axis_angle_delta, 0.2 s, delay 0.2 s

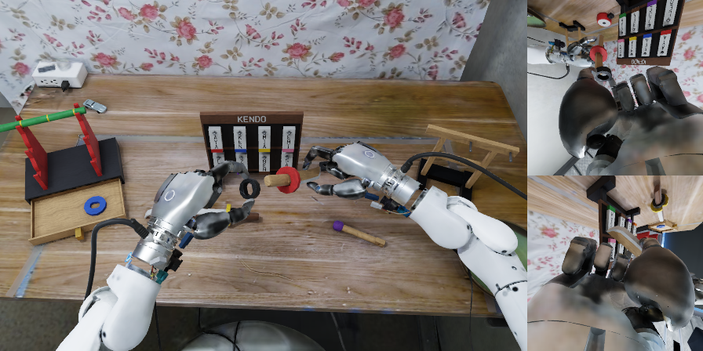R 514 -126 185, 4 89 -45, -85 -20 -48, 24, tips 31 -142 244, 31 -176 244, 29 -143 144, 51 -138 138, 63 -148 117. L 414 -1 284, 42 -72 -55, 88 18 44, 32, tips -45 149 230, -44 193 230, -14 157 133, 6 160 130, 24 168 117. Camera 32 -28 877, 57 0 -82, -1 -100 0

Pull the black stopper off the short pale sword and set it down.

right position: 0.0 0.0 0.0; gripper: 0.5; index: 0.0 0.0 0.0; little: 0.0 0.0 0.0
left position: 0.2 3.3 -5.9; rotation: 0.79 0.60 -0.09 11.2; gripper: 1.6; thumb: 0.0 0.0 0.0; index: 0.0 0.0 0.0
